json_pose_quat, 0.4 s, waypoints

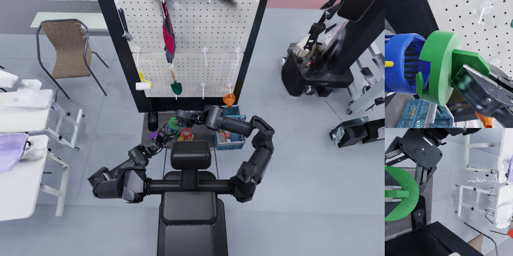R 441 87 345, 22 71 -67, 97 -9 23, 8. L 457 125 246, 84 -52 -16, -54 -80 -26, 62. Camera -184 -17 1480, 46 1 -89, 0 -100 0
{"right": {"position": [0.441, 0.087, 0.345], "rotation": [0.186, -0.644, -0.648, -0.362], "gripper": 0.008}, "left": {"position": [0.457, 0.125, 0.246], "rotation": [0.092, 0.699, -0.305, 0.640], "gripper": 0.062}}

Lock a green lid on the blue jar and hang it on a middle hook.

{"right": {"position": [0.440, 0.090, 0.337], "gripper": 0.000}, "left": {"gripper": 0.021}}
